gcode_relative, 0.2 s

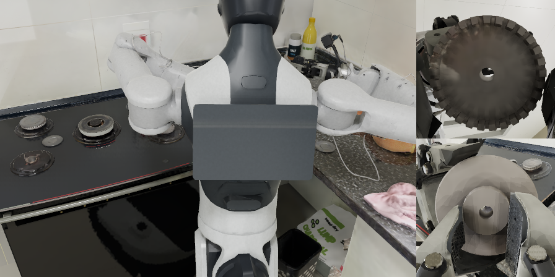R 312 -199 314, 42 91 7, 90 -40 -19, 28. L 315 -177 310, 28 -92 29, 16 35 92, 71. Camera -937 144 856, 83 -4 -55, -5 -100 0

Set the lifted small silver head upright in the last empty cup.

T1 G91 G1 X0.0 Y-0.1 Z0.2 A0.0 B0.0 C0.0 S0.0
T2 G91 G1 X0.1 Y-0.1 Z0.2 A0.1 B-0.1 C0.1 S30.4
